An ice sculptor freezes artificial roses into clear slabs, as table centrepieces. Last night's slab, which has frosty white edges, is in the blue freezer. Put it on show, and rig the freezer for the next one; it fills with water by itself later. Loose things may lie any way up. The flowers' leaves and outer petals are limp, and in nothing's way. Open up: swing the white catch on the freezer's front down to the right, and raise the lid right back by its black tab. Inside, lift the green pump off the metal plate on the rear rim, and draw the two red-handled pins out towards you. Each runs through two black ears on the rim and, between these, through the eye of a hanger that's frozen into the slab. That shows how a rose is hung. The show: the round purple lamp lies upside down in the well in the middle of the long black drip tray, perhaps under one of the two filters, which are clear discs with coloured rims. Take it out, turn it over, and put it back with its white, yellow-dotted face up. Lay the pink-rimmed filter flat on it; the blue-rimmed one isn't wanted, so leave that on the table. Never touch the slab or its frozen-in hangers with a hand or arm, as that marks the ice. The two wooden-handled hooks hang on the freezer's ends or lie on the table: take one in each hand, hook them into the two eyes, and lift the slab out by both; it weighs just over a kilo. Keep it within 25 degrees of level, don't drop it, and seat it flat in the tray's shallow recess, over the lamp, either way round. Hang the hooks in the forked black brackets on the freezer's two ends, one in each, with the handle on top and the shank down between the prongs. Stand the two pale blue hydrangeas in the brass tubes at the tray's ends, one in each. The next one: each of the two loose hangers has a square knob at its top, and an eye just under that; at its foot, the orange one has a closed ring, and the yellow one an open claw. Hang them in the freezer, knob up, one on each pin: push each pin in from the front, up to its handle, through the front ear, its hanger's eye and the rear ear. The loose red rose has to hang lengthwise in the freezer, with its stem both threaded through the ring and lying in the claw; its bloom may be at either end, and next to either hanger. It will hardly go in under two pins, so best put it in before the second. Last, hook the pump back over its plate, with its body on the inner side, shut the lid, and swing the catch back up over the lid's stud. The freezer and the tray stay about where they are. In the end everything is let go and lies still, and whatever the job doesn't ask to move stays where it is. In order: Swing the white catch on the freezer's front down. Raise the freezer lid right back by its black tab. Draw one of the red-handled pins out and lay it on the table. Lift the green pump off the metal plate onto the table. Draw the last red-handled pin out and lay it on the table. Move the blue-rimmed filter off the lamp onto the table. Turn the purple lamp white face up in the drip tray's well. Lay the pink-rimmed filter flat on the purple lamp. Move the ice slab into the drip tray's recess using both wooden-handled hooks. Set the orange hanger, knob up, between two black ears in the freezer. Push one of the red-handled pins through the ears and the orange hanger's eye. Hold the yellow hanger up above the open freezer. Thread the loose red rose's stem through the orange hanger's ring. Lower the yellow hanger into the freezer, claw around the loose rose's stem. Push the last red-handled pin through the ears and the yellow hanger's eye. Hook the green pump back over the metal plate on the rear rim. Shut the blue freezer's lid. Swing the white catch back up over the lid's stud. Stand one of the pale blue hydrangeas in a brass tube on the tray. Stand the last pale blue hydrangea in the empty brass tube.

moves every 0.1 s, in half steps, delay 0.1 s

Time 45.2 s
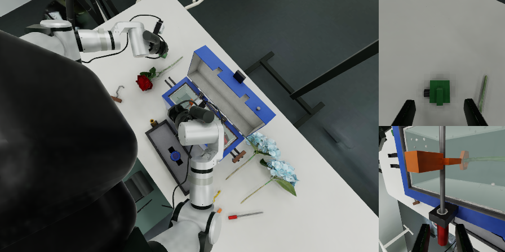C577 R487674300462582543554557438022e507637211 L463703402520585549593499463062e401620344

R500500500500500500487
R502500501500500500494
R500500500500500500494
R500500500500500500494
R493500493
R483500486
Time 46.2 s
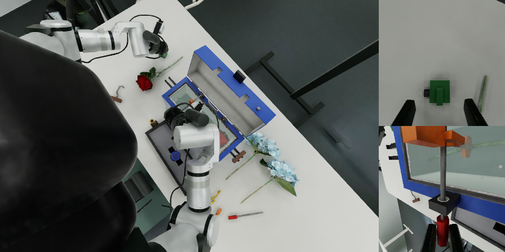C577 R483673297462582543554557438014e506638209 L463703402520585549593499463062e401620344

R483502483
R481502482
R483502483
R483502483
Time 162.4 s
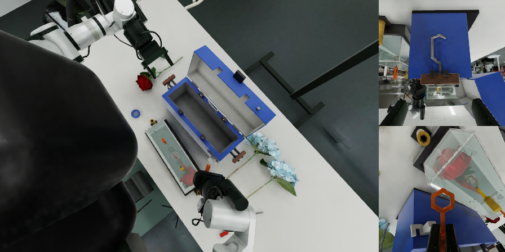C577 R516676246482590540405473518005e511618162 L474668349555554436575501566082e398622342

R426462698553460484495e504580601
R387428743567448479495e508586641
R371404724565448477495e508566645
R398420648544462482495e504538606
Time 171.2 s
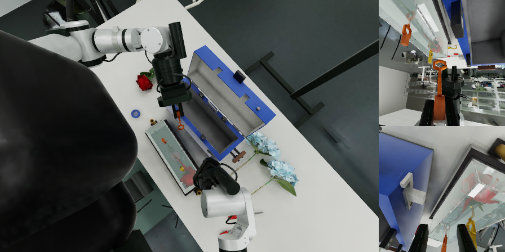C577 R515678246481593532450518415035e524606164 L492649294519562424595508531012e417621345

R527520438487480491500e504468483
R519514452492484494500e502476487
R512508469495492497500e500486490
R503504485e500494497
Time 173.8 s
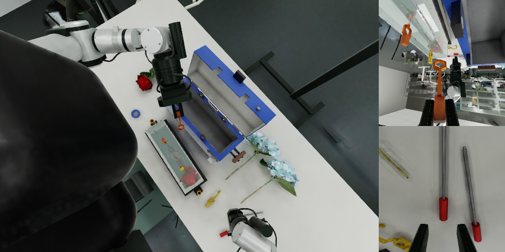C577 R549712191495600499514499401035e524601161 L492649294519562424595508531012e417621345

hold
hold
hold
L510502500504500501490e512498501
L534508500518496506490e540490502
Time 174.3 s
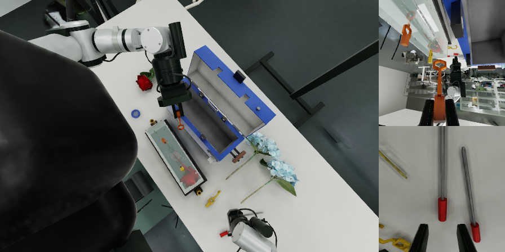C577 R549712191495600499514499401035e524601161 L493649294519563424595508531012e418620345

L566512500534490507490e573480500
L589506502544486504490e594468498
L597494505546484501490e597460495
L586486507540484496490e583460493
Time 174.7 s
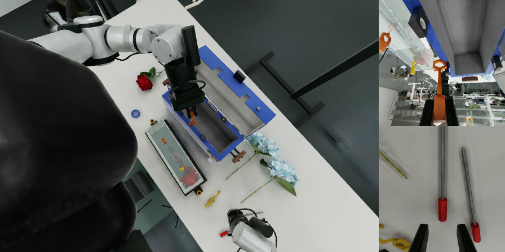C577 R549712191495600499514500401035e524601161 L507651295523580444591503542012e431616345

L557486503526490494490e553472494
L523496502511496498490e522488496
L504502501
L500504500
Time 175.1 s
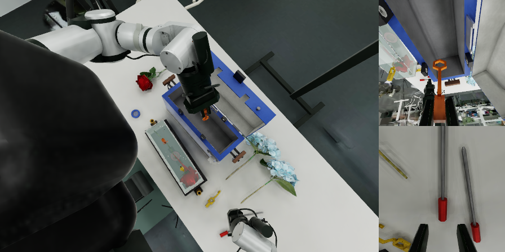C577 R549712191495600499514500401035e524601161 L516648296528587459588494547012e441611344

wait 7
L506512495500496503490e507504493
L524542480503484510490e527514472
L539572459507474517490e550524447
L542586444511472520490e560524432
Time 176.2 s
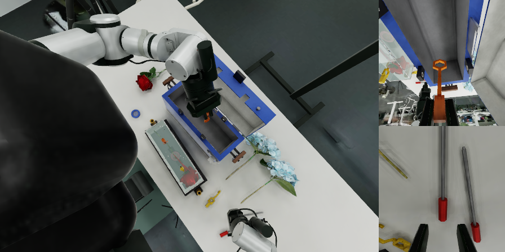C577 R548712191495600499514500401035e524601161 L520654293527589463584498555012e444613340

L535578444513476516490e555520433
L521552461510484510490e536512452
L508520481505494503490e515504479
L502504497
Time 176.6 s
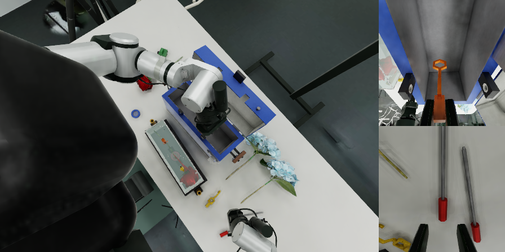C577 R548712191495600499514500401035e524601161 L526668284522594474575501567012e453616329

hold
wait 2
R500512500
R502524501
R501520498
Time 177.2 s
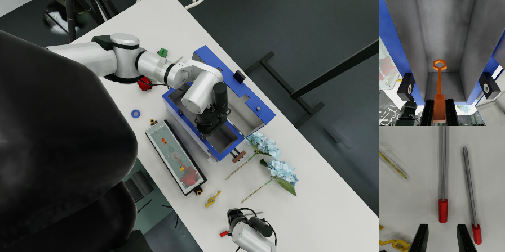C577 R548714191495600499515500401035e524603161 L526668284523594474574501567012e454616328

R503520500
R503522500
R499518502
R500516500
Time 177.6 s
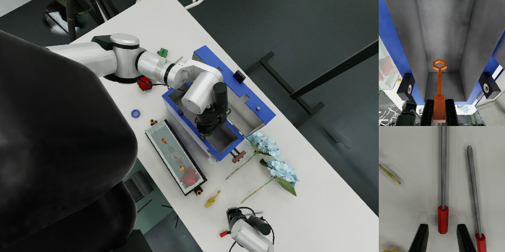C577 R549718192495600499514500401035e523606163 L526668284523594474574501567012e454616328

R501518498
R501516498
R501508498500502500473
R501502498500502500473
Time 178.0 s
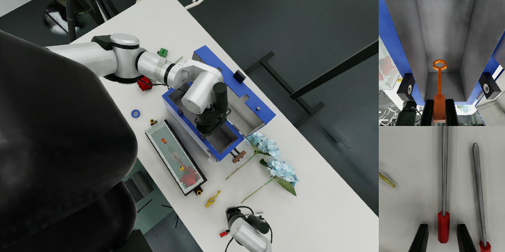C577 R549721191495600499514500401030e523608164 L526668284523594474574501567012e454616328

R501500498500500500484
R501500498500500500495
R501500498500500500495
R501500498500500500495
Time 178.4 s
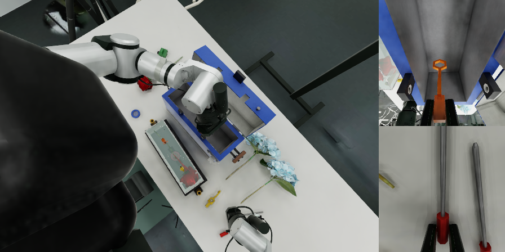C577 R549721191495600499514500401014e523608164 L526668284523594474574501567012e454616328

R501488498
R501476498
R502470494
R503470492
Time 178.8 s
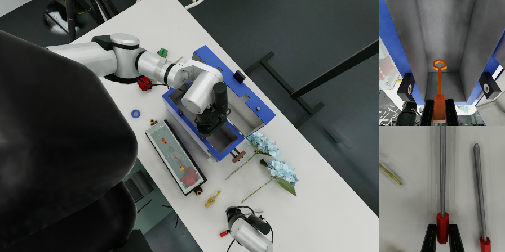C577 R548718192495600500515501401014e523606163 L526668284523594474574501567012e454616328

R503470492
R503470492
R502482494
R502494494
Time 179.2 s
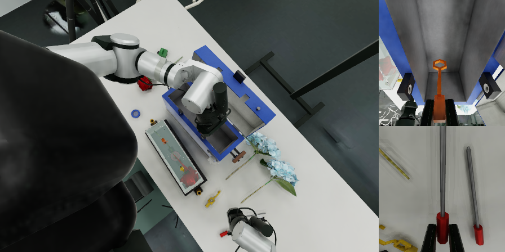C577 R549712192495600500515501401014e524602161 L526668284523594474574501567012e454616328

R502500494
R502500494
R502498494
R501498496
R501500496
R501500496
R501500496
R501500496
R501500496
R501500496
R502498497
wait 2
R497494505502500501490e501496498
R484476530508494506490e502484494
R464452561519486511490e504472491
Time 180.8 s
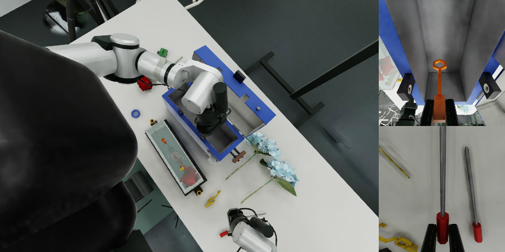C577 R547711194493600502516503401014e524599160 L526668284523594474574501567012e454616328

R447428585527478517490e506458487
R429406594533472523490e508448486
R411388598536468525490e508442486
R396378591537464524490e505438486
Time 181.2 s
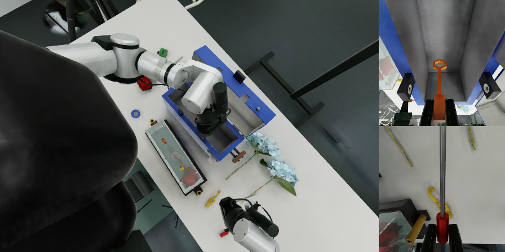C577 R532692213475594522531529410014e526591158 L526668284523594474574501567012e454616328

R385374576534462524490e503438490
R386380557530464524490e503442492
R396394539525468520490e501450496
R417418524518474515490e500462497
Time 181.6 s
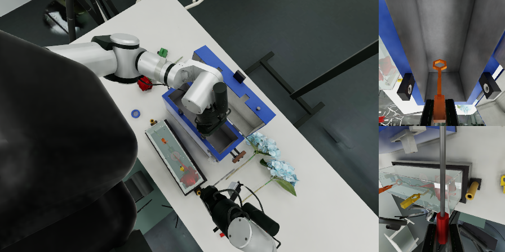C577 R509668227453582533545554429014e526580156 L526668284523594474574501567012e454616328

R449450510510484510490e500476500
R480480503503494502490e500490500
R497494500
hold
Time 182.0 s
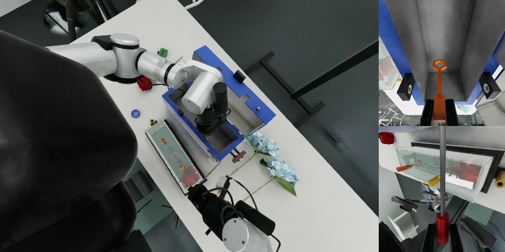C577 R503662228448579533547559435014e526577156 L526668284523594474574501567012e454616328

hold
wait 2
R489508512503502502490e502514501
R463524542511506505490e503546507
R425532579519510511490e506580516
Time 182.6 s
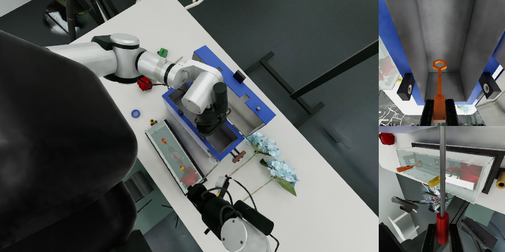C577 R501665231448577536545561435014e526581157 L526668284523594474574501567012e454616328

R394524601526510516490e505596528
R392506597527506517490e504590532
R420494568520502514490e502562528
R464494531510500507490e501528516
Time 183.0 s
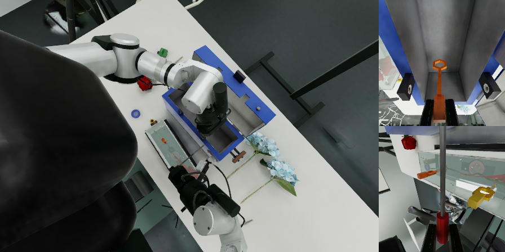C577 R482667248443565551535575443014e527594161 L526668284523594474574501567012e454616328

R490498510
hold
hold
hold
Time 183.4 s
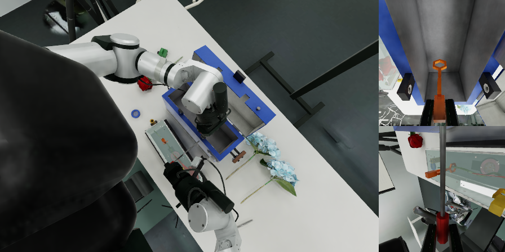C577 R481667249443564552535576445014e527597162 L526668284523594474574501567012e454616328

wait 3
R505502503
R510502507
R511502508
R512502511 L499500502
R514502512
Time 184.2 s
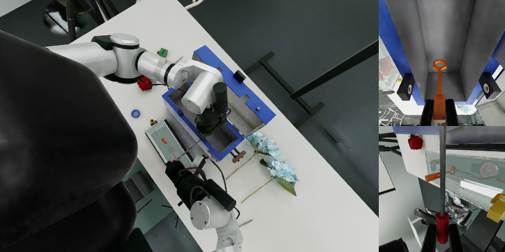C577 R483668251443564552534576444014e527598163 L526668284523594474574501567012e454616329

R515502513
R517502514
R516502516
R519508518503500495490
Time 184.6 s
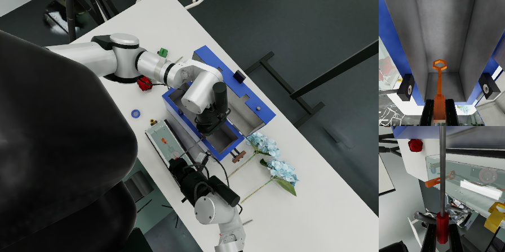C577 R486668253443564552534576444014e528599165 L526668284523594474574501567012e454616329

R522512518506500492490
R515508513506500495490
R515510513506500495490
R517514514507500493490
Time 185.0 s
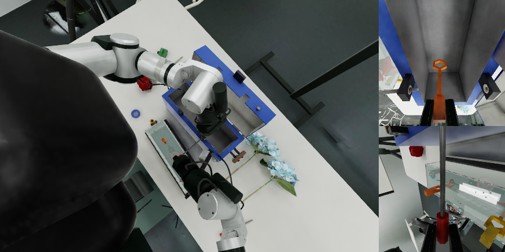C577 R489670256445564554537576447014e528601166 L526668284523594474574501567012e454616329

R514510512505500493490
R514510512505500493490
R517510517506500495490
R514508515505500496490
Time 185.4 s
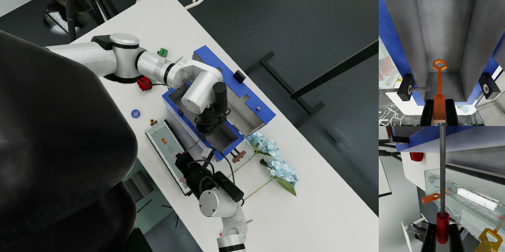C577 R492673259448564556542576451014e528603167 L526668284523594474574501567012e454616329

R517502514
R522500518
R518500515
R518500515
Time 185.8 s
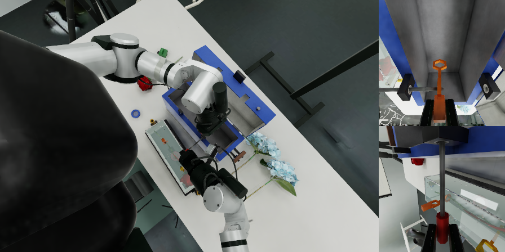C577 R495674262449564557542577451014e528605169 L526668284523594474574501567012e454616329

R520500517
R518500515
R518498515
R520498517
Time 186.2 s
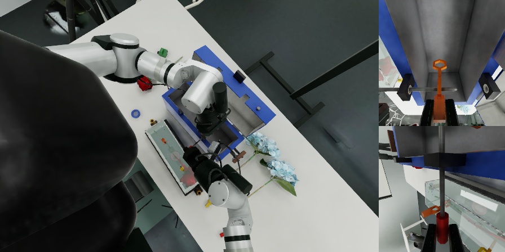C577 R499674265449564557542577451014e529606171 L526668284523594474574501567012e454616329

R517498514
R517500517
R521500519
R517498514
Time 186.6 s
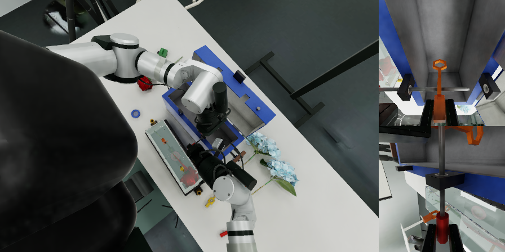C577 R503674268449564557542577451014e530607174 L526668284523594474574501567012e454616329

R514498512
R515498513
R520498517
R518498515
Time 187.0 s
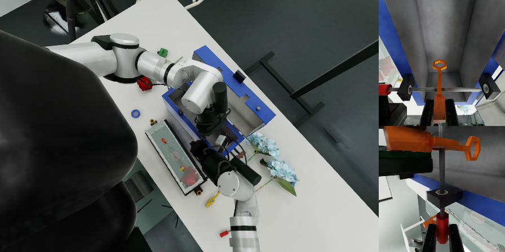C577 R505674270449564557542577451014e530608177 L526668284523594474574501567012e454616329

R517498514
R517500514
R510500510 L500506500
R505500503 L500510500
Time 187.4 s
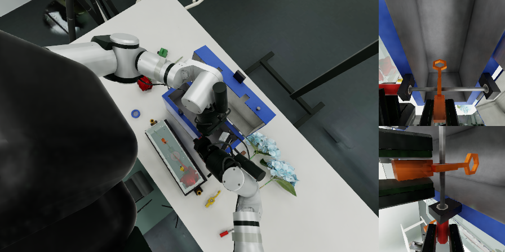C577 R508674273449564557542577451014e531609179 L526668284523594474575501567012e453617329

R502500501501500498518 L500510500500500500517
R502500501501500498518 L500506500502500501517
R502500501500500500515 L501502498502500501514
hold
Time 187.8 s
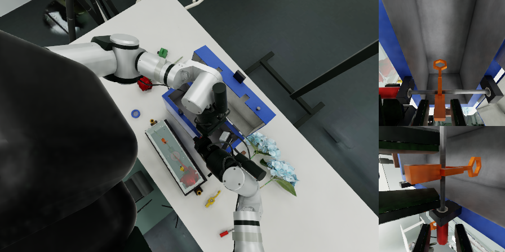C577 R509674273449564557542577452031e531609179 L525669284522594474575501566027e453617328

hold
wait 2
R505490493 L498490503
R512484486 L495480507
R512488486 L498480506
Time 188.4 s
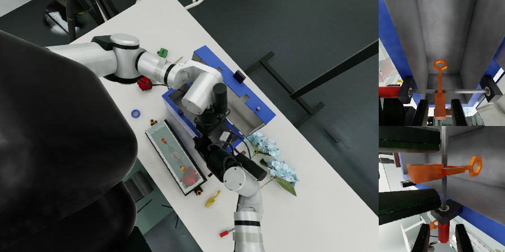C577 R510672273449564557542577452031e531608179 L525667285522594474575501567028e453616329

R512490484498500499512 L497478508500500497513
R511486481498500499512 L494474508498500499513
R510490485498500499507 L495478507498500499508
R509490484 L497478505
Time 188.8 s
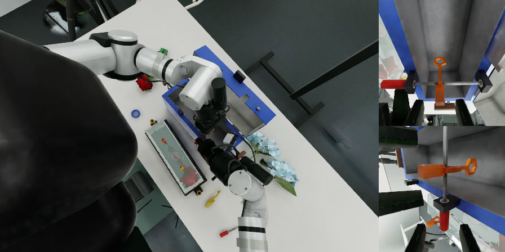C577 R511670270449564557543576452043e532606177 L524664286522594474575501567039e453615331

R513486482 L495474507
R513490485 L498478506
R506498492 L499488504
R499502494 L499496502
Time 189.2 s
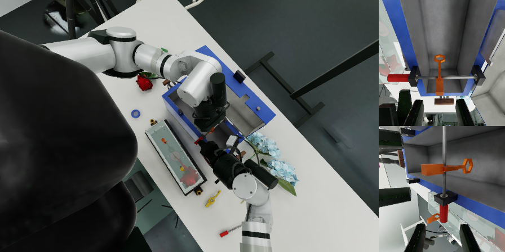C577 R513667268449565557543576452043e532604175 L524660287523594474575500567040e453614332

R499502494
R501502496
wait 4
L497502508503502500500e498498503
L490506532508508499500e487494518
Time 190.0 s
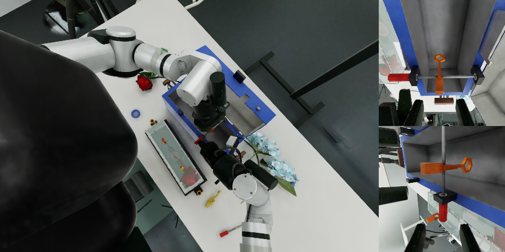C577 R513667268449565557543576451043e532604175 L523660287523594474575500566040e452614333

L478514565515516496500e471486538
L465520595522522493500e454480555
L448524618526530494500e437472565
L432524631530536496500e426462570
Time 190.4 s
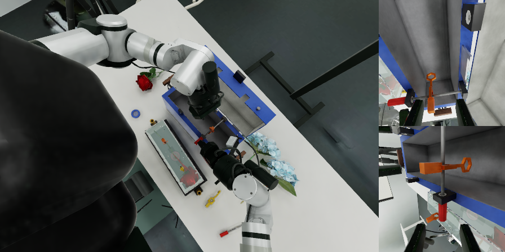C577 R513668268449565557543576451043e532604175 L518662302524596482583490555040e445610341

L416520639533536501500e417452569
L401516636533540506500e412444562
L392510629531542508500e406438553
L385506617529538511500e406434543
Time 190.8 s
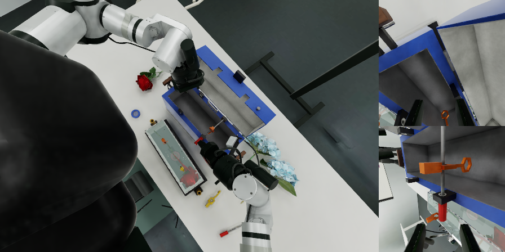C577 R513668268449565557543576451043e532604175 L501665330520598498595481525040e429600354

L385502600524536515500e415434530
L392496583520532517500e425436520
L407494566517526514500e438444512
L429494545510520510500e452458505
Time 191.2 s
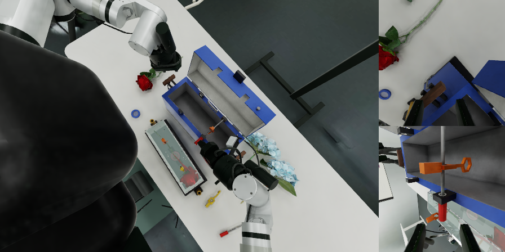C577 R513668268449565557543576451043e532604175 L479665349512599511599488498040e413588360

L455498525505512506500e472476502
L481500509502504504500e490490500
L496502502
hold
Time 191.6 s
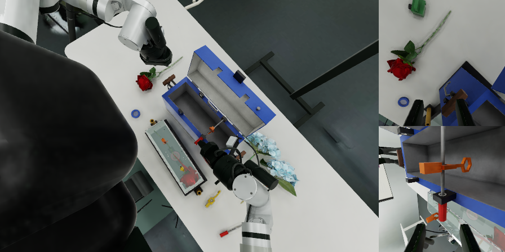C577 R513668268449565557543576451043e532604175 L472664354509599513599492490040e407582361

hold
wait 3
L502508504501504498500e500502500
L508526516502510497500e500512500
L513554534505516493500e500524497
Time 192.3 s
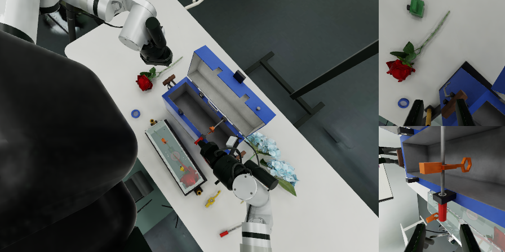C577 R513668268449565557543576451043e532604175 L473665355510599514599491487040e407583361

L511580550509524491500e499534494
L502596560515532493500e497542493
L489608564518538496500e497546490
L474612560521544498500e495548489
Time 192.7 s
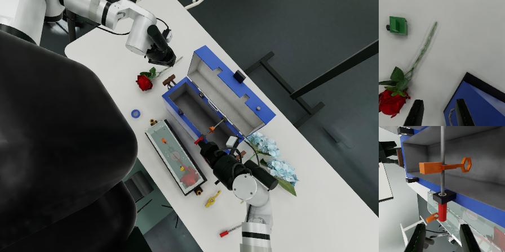C577 R513668268449565557543576451043e532604175 L476684367522596519592487462040e407591359

L462608554522548501500e492548487
L454600541521548505500e490544486
L452584530518544506500e492538487
L458564517513536506500e493528490
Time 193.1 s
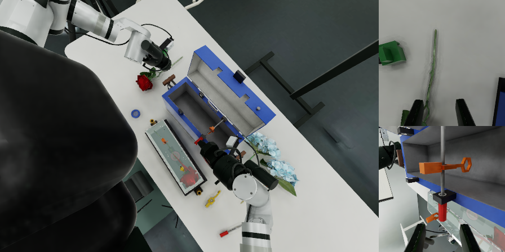C577 R513668268449565557543576451043e532604175 L469701375528593524575494434040e406599357

L470538511507522505500e496518492
L488516504503508502500e498508496
L496504502
hold
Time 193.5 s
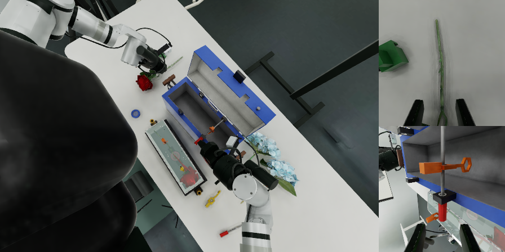C577 R513668268449565557543576451043e532604174 L465708377529592525566500424040e405602356

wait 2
Re500500497
R500500497499504502500e498500496
R499500494495506504500e498500496
R499502492488508506500e498500496
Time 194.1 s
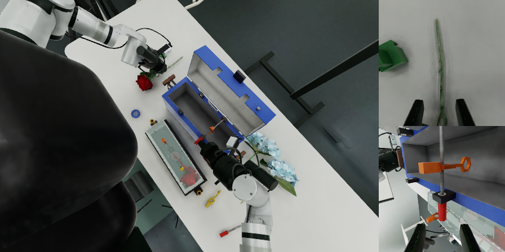C577 R513668267449565557541576450043e532603174 L465708377529592525566500424040e405602356

R498502489485510507500e498500496
R498502486484512508500e497498493
R498502482482514512500e497498490
R501504481480518511500e497498490
